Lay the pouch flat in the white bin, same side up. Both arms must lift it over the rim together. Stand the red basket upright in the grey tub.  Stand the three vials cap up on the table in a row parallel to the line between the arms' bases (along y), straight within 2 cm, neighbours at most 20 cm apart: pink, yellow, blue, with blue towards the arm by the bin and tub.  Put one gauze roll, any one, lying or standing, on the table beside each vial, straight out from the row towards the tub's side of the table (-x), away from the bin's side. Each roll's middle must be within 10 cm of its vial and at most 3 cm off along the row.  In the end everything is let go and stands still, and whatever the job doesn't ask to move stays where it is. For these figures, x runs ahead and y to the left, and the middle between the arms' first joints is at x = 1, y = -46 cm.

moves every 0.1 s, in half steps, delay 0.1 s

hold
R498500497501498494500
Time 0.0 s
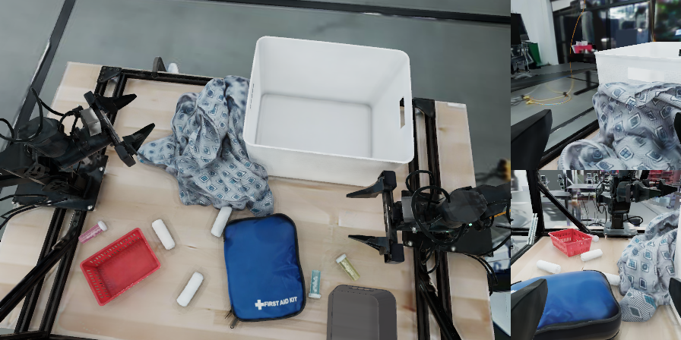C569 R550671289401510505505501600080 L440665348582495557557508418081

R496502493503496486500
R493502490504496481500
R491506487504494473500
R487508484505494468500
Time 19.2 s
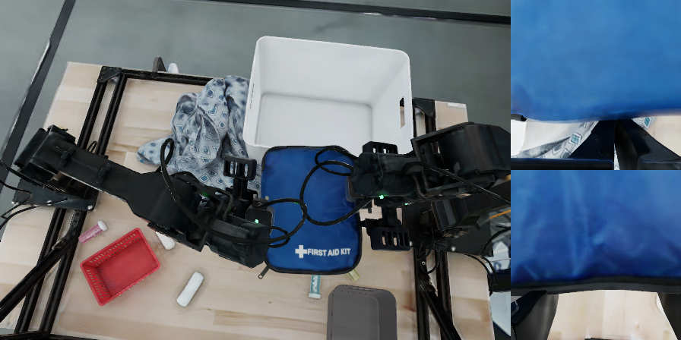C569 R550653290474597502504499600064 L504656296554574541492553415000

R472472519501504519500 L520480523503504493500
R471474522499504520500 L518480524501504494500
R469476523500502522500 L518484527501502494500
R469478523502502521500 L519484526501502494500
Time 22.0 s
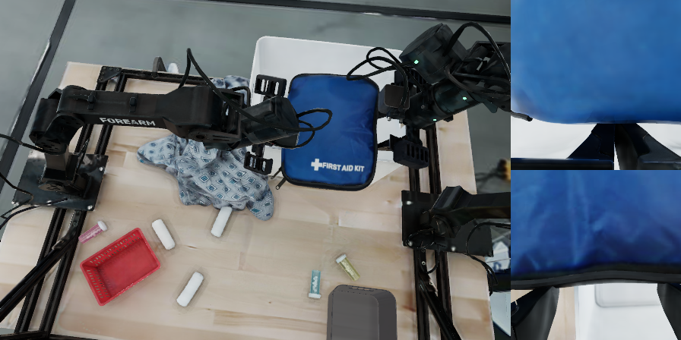C569 R561647326461592508516498599064 L516653337556567549486565426000

R495496525500496507500 L529480514501502487500
R496496527500496507500 L530480516503502486500
R496494527502496506500 L532478515503504486500
R494496528501496504500 L532478515503504486500
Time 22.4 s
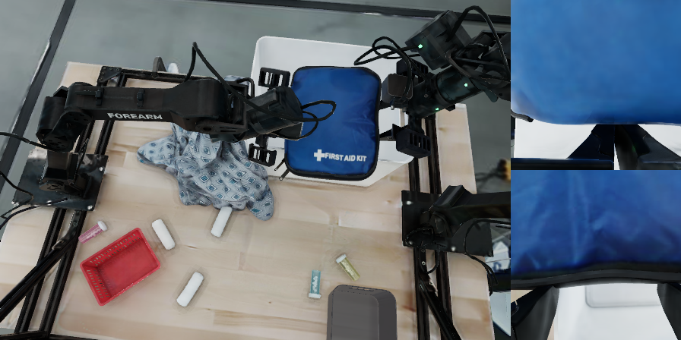C569 R563647331460591509516498599064 L517654342555566551487567427000

R496496527499498506500 L531478513501504487500
R495496525499496506500 L529476512501504487500
R495496525499496506500 L529478512502504489500
R496496527501496504500 L530478516502504489500
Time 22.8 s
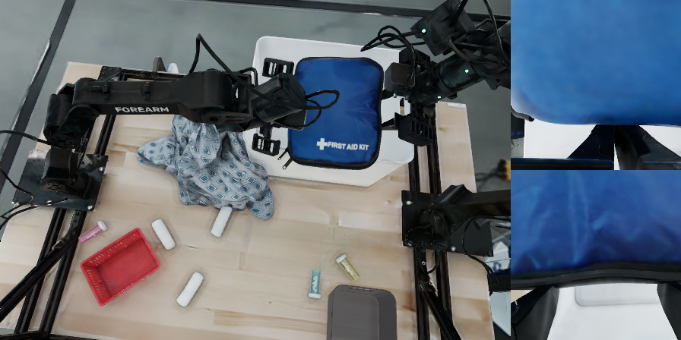C569 R564647337460591509516497599064 L519654348555565552487568428000

R496496527501496504500 L531478513502506489500
R496496527499496506500 L531478513502506489500
R496498527499496506500 L529480512502504489500
R496498527499496506500 L528480513502504489500
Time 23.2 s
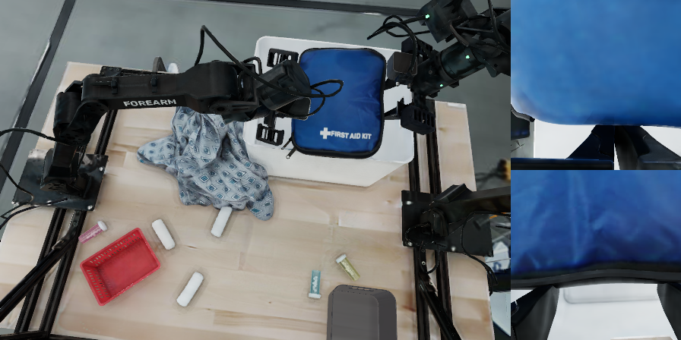C569 R566647343460591509516497599064 L521654354555564554487570430000

R494496523501496504500 L527480511501504490500
R494498523501496504500 L528480510502506492500
R495500525499496506500 L528482510503506493500
R494502528499496506500 L530482509502506492500
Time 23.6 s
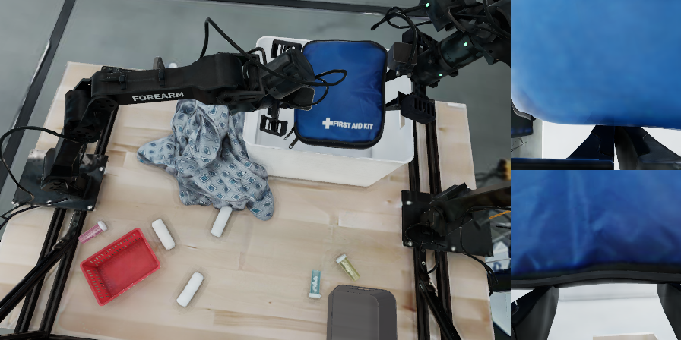C569 R568648348461592509516498599064 L523655360553564555486571431000

R492502524498496504500 L530480509501506490500
R493506522 L528486506500506493500
R492510520499496503500 L527494504500506493500
R490518514 L524504496501506494500
